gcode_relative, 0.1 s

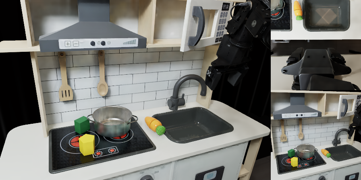R 195 -69 211, 31 -9 -95, -8 -99 7, 52. Camera -95 293 352, 83 -42 -37, -44 -90 3

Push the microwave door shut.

G91 G1 X9.3 Y-8.5 Z8.6 A-0.4 B-4.1 C-0.6 S51.6
